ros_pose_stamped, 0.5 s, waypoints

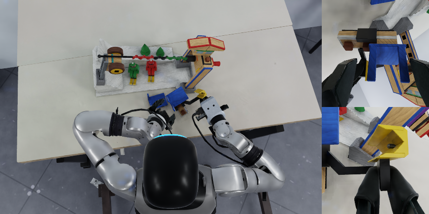R 294 -127 86, 87 33 -36, 43 -87 25, 8. L 253 0 117, 68 -42 -60, 73 48 49, 62. Camera -32 36 1013, 31 -1 -95, -4 -100 0
right_pose: {position: {x: 0.2939, y: -0.1265, z: 0.0856}, orientation: {x: -0.785, y: -0.254, z: -0.565, w: 0.025}}
right_gripper: {position: 0.0078}
left_pose: {position: {x: 0.2525, y: 0.0004, z: 0.1174}, orientation: {x: 0.509, y: 0.736, z: 0.022, w: 0.445}}
left_gripper: {position: 0.0615}

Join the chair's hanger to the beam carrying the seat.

right_pose: {position: {x: 0.2940, y: -0.1287, z: 0.0843}, orientation: {x: -0.787, y: -0.253, z: -0.562, w: 0.021}}
right_gripper: {position: 0.0000}
left_pose: {position: {x: 0.2342, y: 0.0408, z: 0.1137}, orientation: {x: 0.356, y: 0.863, z: -0.089, w: 0.346}}
left_gripper: {position: 0.0617}
